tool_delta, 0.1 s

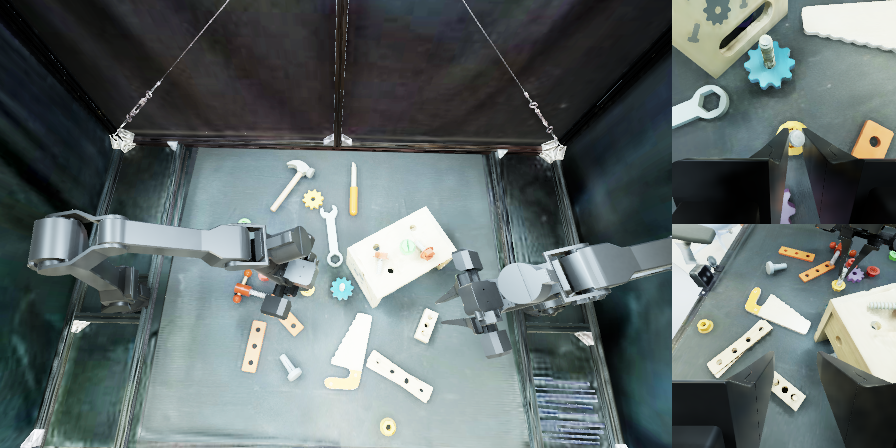R 213 704 104, -69 70 -15, -20 0 98, 33. L -59 833 181, 48 87 -14, -30 1 -95, 9. Camera 889, 1 93 37, 100 -1 0

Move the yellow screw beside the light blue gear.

R500500500500500500501 L498500503500500500497
